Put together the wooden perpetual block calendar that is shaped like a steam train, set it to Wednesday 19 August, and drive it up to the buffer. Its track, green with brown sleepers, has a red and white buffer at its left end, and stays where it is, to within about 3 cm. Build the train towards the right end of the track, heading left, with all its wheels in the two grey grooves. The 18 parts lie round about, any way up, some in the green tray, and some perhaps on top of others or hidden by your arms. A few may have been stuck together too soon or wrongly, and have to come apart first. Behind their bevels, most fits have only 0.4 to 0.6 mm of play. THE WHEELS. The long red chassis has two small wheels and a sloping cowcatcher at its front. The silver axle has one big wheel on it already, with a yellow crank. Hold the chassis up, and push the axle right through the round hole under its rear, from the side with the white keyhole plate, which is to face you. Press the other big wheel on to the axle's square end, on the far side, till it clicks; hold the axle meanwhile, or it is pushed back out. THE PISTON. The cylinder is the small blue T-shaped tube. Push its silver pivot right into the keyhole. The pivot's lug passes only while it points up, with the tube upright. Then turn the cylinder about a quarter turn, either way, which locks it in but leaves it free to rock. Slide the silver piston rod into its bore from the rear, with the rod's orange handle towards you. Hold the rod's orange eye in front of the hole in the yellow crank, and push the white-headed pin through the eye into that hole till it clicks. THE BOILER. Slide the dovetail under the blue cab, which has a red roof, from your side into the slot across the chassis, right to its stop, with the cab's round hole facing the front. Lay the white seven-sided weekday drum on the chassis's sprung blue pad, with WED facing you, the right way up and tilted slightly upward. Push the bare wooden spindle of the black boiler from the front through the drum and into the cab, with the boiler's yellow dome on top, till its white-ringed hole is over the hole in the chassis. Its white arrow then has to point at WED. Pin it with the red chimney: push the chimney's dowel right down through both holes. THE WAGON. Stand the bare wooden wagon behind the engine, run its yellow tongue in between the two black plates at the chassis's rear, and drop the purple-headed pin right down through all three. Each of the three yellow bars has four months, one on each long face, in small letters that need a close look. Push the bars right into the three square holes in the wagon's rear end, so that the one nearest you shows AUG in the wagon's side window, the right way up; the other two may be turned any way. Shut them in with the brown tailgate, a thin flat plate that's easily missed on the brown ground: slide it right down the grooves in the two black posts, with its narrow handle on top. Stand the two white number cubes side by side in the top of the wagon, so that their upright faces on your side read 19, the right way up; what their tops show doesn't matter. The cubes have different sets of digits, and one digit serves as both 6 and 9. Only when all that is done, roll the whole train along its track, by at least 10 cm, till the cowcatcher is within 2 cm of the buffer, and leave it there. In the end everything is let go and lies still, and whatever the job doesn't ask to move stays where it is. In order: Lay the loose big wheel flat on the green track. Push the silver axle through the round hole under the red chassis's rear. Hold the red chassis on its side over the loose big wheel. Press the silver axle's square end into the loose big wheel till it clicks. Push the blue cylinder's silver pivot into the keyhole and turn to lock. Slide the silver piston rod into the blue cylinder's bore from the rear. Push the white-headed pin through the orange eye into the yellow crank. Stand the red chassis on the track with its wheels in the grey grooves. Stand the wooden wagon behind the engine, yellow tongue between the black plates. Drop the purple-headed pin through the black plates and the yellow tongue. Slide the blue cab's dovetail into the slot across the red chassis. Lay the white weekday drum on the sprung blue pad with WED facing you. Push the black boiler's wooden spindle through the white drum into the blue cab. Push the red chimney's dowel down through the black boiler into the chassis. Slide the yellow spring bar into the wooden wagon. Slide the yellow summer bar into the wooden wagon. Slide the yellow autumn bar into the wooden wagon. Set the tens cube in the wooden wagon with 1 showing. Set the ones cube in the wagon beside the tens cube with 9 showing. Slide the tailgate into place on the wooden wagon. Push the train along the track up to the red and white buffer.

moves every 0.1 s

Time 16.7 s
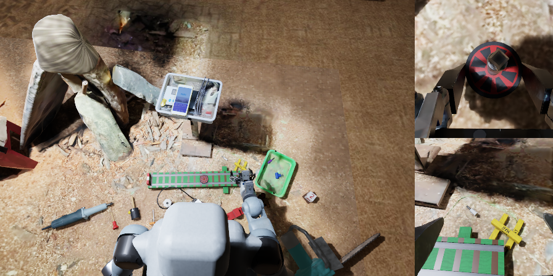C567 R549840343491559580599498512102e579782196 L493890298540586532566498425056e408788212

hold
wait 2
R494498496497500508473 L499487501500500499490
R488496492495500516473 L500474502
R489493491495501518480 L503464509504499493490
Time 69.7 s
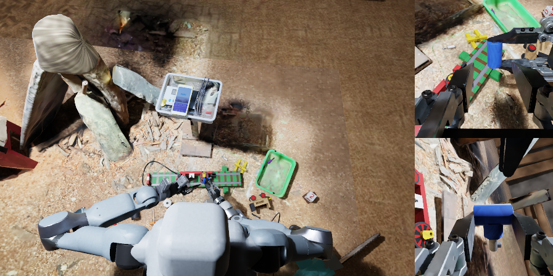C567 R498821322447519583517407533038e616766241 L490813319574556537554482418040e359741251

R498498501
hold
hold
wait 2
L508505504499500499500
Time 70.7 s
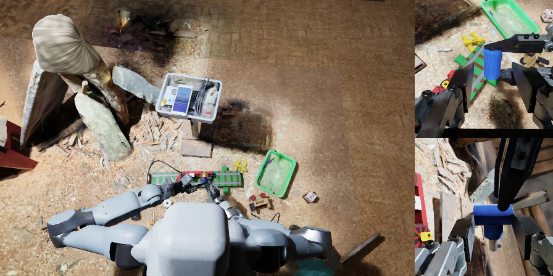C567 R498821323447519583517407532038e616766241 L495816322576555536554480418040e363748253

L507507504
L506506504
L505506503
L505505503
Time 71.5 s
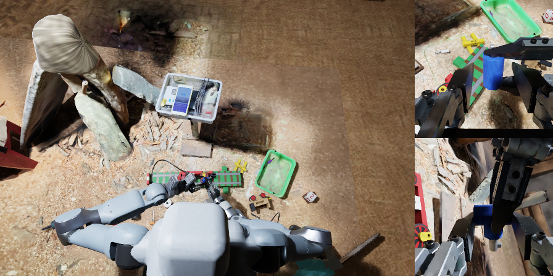C567 R498821323447519583517407532038e616766241 L499819323576555536554480418040e366754255

L500502501500500500460
L500502501500500500460
L500501500500500501471
L500501500500500501481
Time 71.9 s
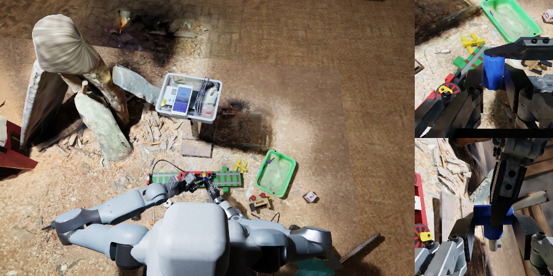C567 R498821323447519583517407532038e616766241 L499819323575555536554480418020e366754255

L500501500500500500481
L500501501500500500481
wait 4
R500500500500500500514
R500500500500500500514
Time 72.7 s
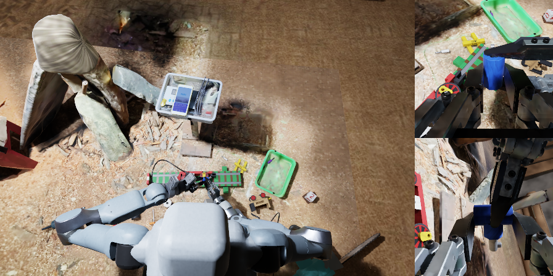C567 R498821323447519583517407532042e616766241 L499819324575555536554480418020e366754255

R499500500500500500512
R499500500
R500499500
R499499500
hold
R503499494
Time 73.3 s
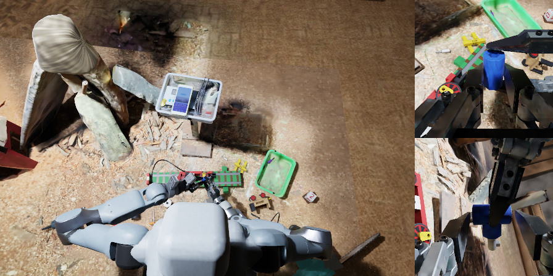C567 R498821323447518583517407532050e616766240 L499820324575555536554480418020e366754255

R506498489
R505499490
R504499491
R504498492
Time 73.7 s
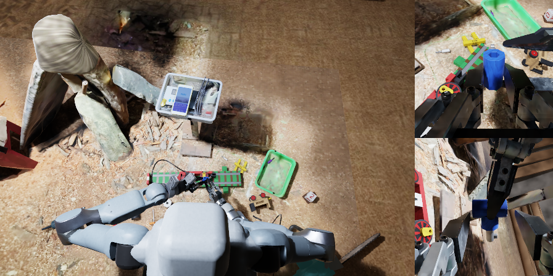C567 R501820320448518583517407531050e618764239 L499820324575555536554480418020e366754255

R504499491e503496488
R503499491e502497488
R504499493
R503498493
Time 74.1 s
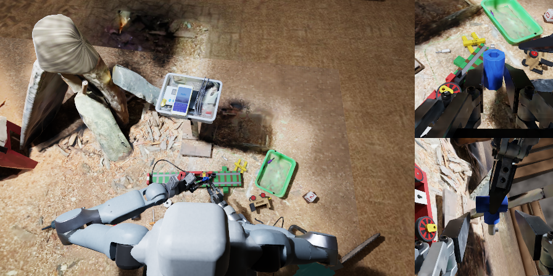C567 R502820317448519583517407532050e619762236 L499820324575555536554480418020e366754255

R503497494
R501499496
hold
hold
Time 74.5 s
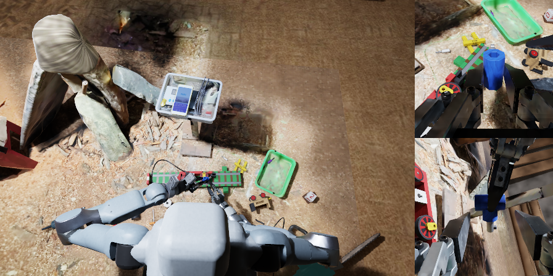C567 R503819315448519583517407532050e620761235 L499820324575555536554480418020e366754256

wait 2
R504498491 L497504501503506504490
R510496483 L495508502506513508490
R508499486 L492511506507515510490
R502500495 L491511508507514510490
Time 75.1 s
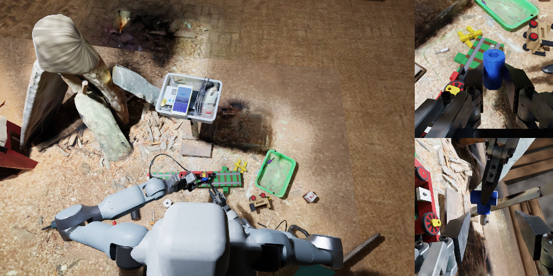C567 R505819311447519583517407532050e621758233 L498822323575559529542490410020e366753259

R500499500 L492511507507514510490
L492511507507515510490
Re500500492 L492511507507515509490
Re499500491 L492510507507514509490
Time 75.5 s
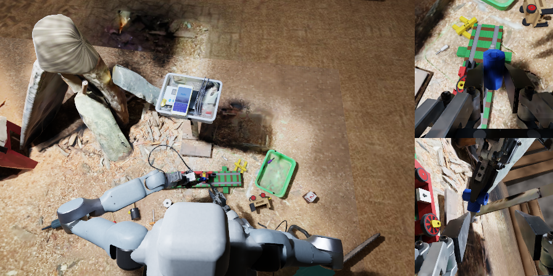C567 R505818311447519583517407532050e621758232 L496826325571568518519506402020e368752266

L492511506506515510490
L493510506507515510490
L492510508507514510490
L493511505506515509490
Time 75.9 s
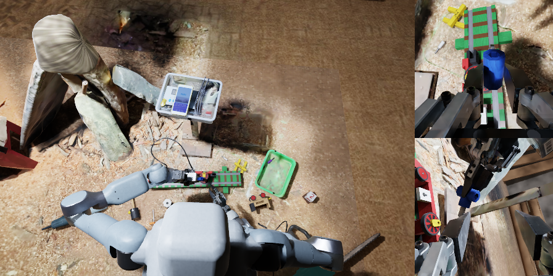C567 R505818311447519583517407532050e621758231 L494830326564576510495517402020e370751273

L493510506507515509490
L492511507507515510490
L493510506507515510490
Re499501492 L493510506507515509490
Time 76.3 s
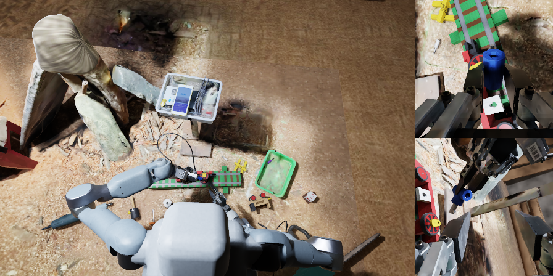C567 R505818311447519583517407532050e621759231 L492835328555583505471525408020e373750281

Re499501491 L492510505507515509490
L492511505507515510490
L492510505506515510490
L493510505506515510490e510501514
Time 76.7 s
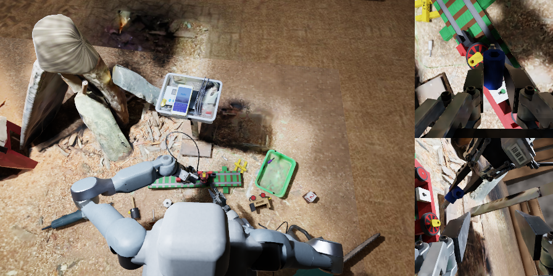C567 R505818311447519583517407532050e621759229 L489839329544590503447528420020e377749288

L492510506507515510490e510502512
L493510504507515509490
L492510505507515509490
L492511504506515510490
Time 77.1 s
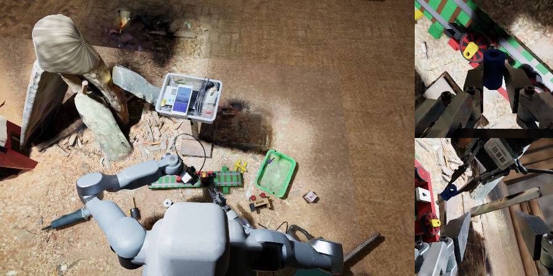C567 R505818311447519583517407532050e620759229 L487843330532595504427528437020e381749293

Re499501492 L493511505506515510490
Re499501492 L493511505507515510490
L491511504507514510490
L492510503506515510490
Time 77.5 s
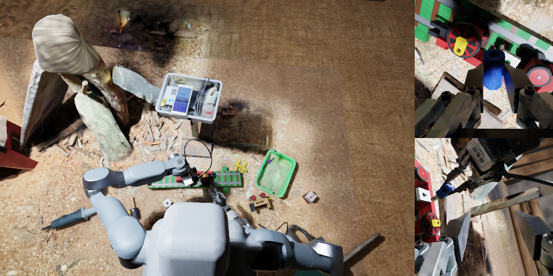C567 R505818311447519583517407532050e620759227 L484848331520597509412522457020e386748298

L492510504506515510490
L492510505506514509490
L492510504506514509490
L492509503505512508490
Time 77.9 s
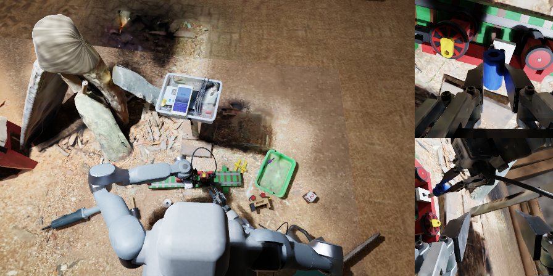C567 R505818311447519583517407532050e620759227 L482852333511598515403514478020e390747302

Re499500493 L495506501503507505490
Re499501492 L495506502503506505490
L495506504504508506490
L495505502503507505490
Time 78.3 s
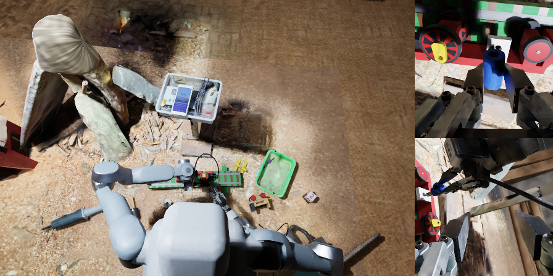C567 R505818311447519583517407532050e620759225 L480854333506598519401508489020e393747305

L494505502503507505490e503504501
L494506503504509506490e505504501
L497506500502506504490
L498504499
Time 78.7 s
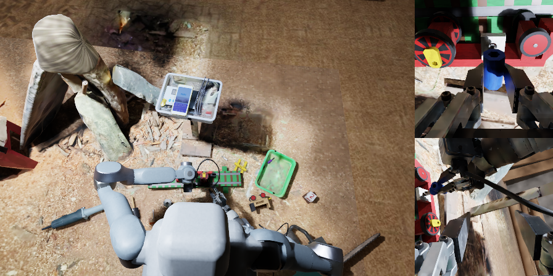C567 R505818311447519583517407532050e620759225 L479856334502597523400503499020e394748305

L497501500
L498501500
L498501500
L498501500
L498501500
L498501500
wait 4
L500503502496499499490
L500505503492499499490
L501503508494499499490
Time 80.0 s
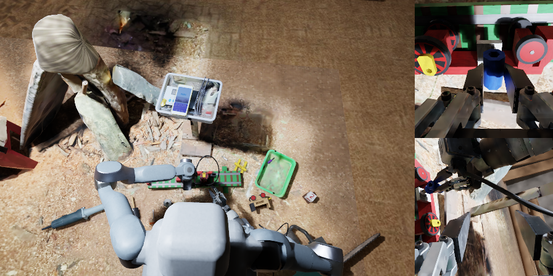C567 R505818311447519583517407532050e620759225 L478857334502599515400502498020e395748306

L502499508
L502499503
L502499501
L502499501
L502499501
L502499501
L502499501
L501499501
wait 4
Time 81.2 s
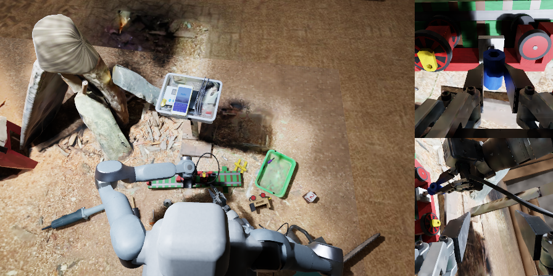C567 R505818311447519583517407532050e620759225 L479857335502599515400503498020e396747306

L501500501
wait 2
L501501500
hold
L500501500
L500502499
L500502499
L500502499
L500503499
L500504498
L500504498
L500500500
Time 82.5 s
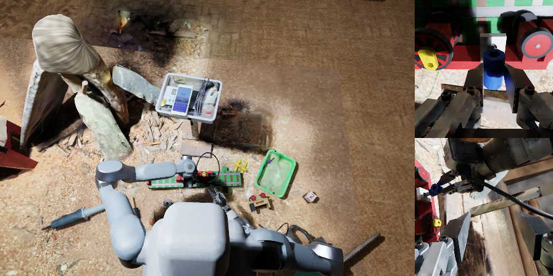C567 R505818311447519583517407532050e620759225 L479858336503599515400503498020e396748306

hold
hold
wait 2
L499499499
L499498497498500499490
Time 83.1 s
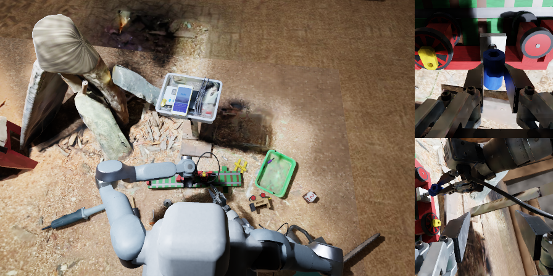C567 R505818311447519583517407532050e620759225 L479858335503599514400503498020e396748306

L499498498
L499498501
hold
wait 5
L500500499501500501490
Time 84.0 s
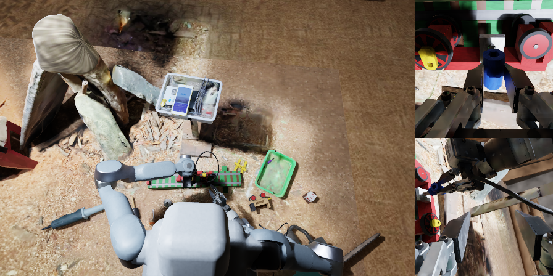C567 R505818311447519583517407532050e620759225 L479857335503599513400504498020e395747306

hold
L500501498
L500502498501500501490
L500502498
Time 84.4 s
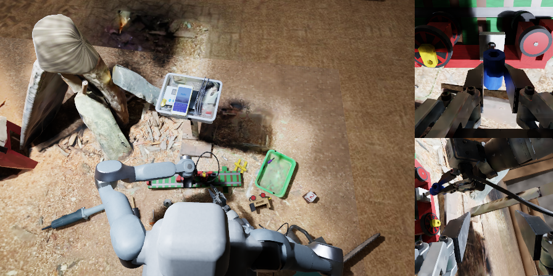C567 R505818311447519583517407532050e620759225 L479857336503599515400503497020e395747306

L500503497501501500490
L499503497
L499504496
L499503498
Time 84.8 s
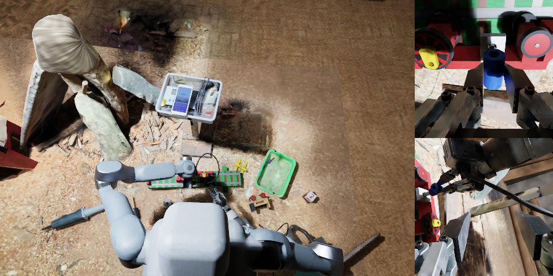C567 R505818311447519583517407532050e620759225 L479857335503599516400503498020e395748306

L499503498
L499503498
L499504498
L499505498
L500504499
L500503499
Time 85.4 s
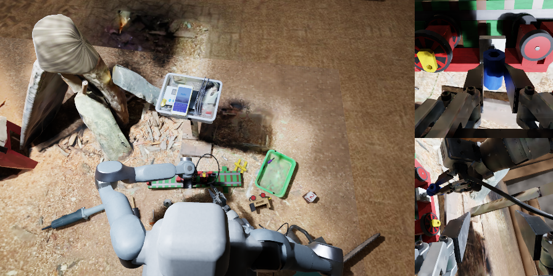C567 R505818311447519583517407532050e620759225 L479858335503599516400503498020e395748306

L500503499
L500504499
L500504499
L500500500
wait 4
L500502500
L500502500
L500502500
L500500500
hold
hold
hold
L500497501
L500494502
L500495502
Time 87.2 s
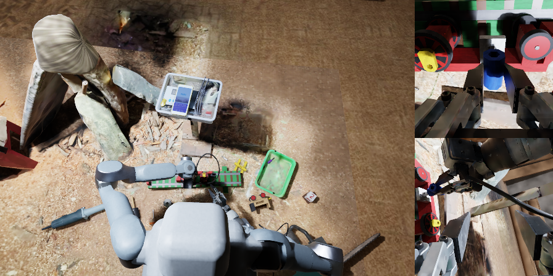C567 R505818311447519583517407532050e620759225 L479858335503599515400503498020e396748306

L500497501
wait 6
L500500501
hold
L500501501
L500501502499500500490
L500501502
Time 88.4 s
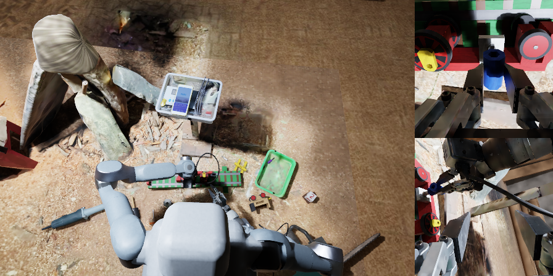C567 R505818311447519583517407532050e620759225 L478857335503599515400503498020e395748306

L501501502
L502501500
L501502500
L501502500
L501503500
L501503499
L501504499
L501505498
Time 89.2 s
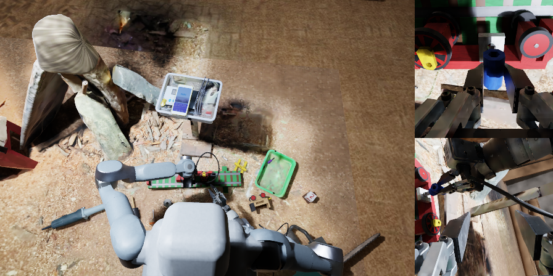C567 R505818311447519583517407532050e620759225 L478858336502599515400503498020e396747306

L500500500
L500500500
hold
hold
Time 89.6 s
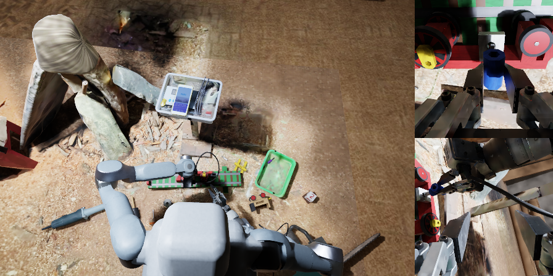C567 R505818311447519583517407532050e620759225 L479858336503599515400503498020e396747306

hold
hold
L501499499501499500490
L502498497
L501498495
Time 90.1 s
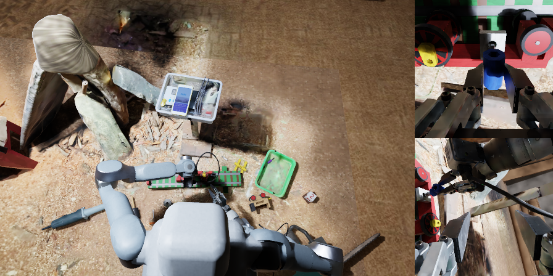C567 R505818311447519583517407532050e620759225 L479857336503599516400503497020e396747306

L500500497
hold
hold
hold
hold
hold
hold
L500501498
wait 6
L500501500
hold
L500502500
hold
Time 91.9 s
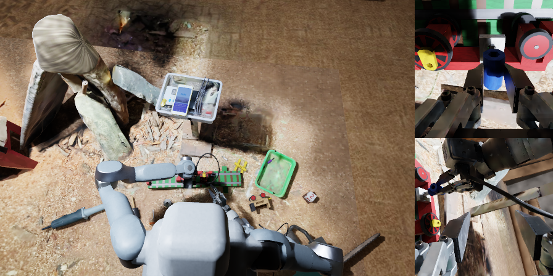C567 R505818311447519583517407532050e620759225 L479858335502599516400503497020e396748306

hold
L501501501
L501502501
hold
L500502500
